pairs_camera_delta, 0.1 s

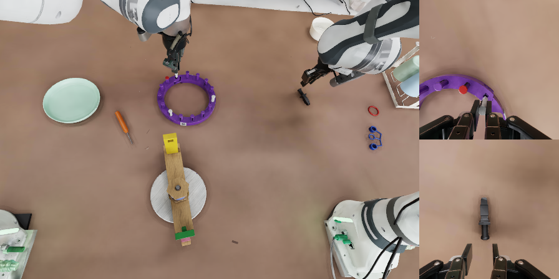R 376 -222 831, -15 30 94, -90 36 -25, 32. L -123 -258 784, -11 40 91, 34 -84 41, 13. Camera 706, 10 -39 -92

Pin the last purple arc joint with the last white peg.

R: position x=-1 y=+3 z=+0 rotation rx=-0.2 ry=+0.0 rz=-0.1 grip=-1 | L: position x=+1 y=+2 z=+4 rotation rx=+0.1 ry=-0.1 rz=+0.2 grip=-13
